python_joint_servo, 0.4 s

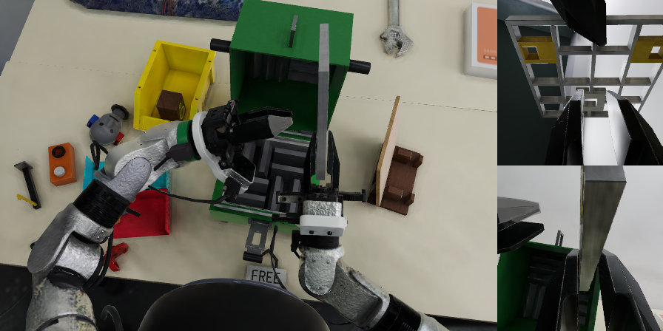R joints -30 -39 45 -28 8 -4 -55, 315 -71 243, 84 10 53, 2 -99 16, 10. L joints -60 40 -33 14 88 -20 49, 329 -19 263, 13 -93 36, 88 -6 -47, 14. Camera 81 -3 683, 40 4 -92, 11 -99 0
right.servo_j([-0.525, -0.685, 0.782, -0.481, 0.141, -0.076, -0.969])
right.gripper.move(0.010)
left.servo_j([-1.050, 0.705, -0.576, 0.242, 1.544, -0.348, 0.862])
left.gripper.move(0.014)

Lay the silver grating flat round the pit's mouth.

right.servo_j([-0.525, -0.685, 0.782, -0.484, 0.141, -0.076, -0.969])
right.gripper.move(0.000)
left.servo_j([-1.083, 0.648, -0.582, 0.246, 1.554, -0.329, 0.809])
